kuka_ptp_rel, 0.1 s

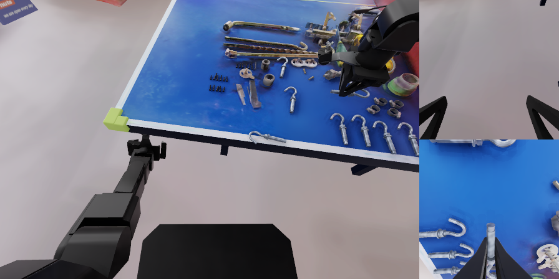R joints -90 52 109 -81 -74 43 64, 565 -319 52, 0 -1 -100, 97 -25 0, 9. L joints 15 -6 -1 40 -3 2 1, 606 282 -289, 83 11 -55, 1 -98 -18, 99. Torso joints 151. Base. Camera 219 25 407, 50 0 -87, 0 -100 0

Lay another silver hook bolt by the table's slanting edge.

R: PTP_REL {A1 -0.26, A2 0.00, A3 -0.18, A4 -0.03, A5 -0.09, A6 0.00, A7 0.00}
R: GRIP(0.0)
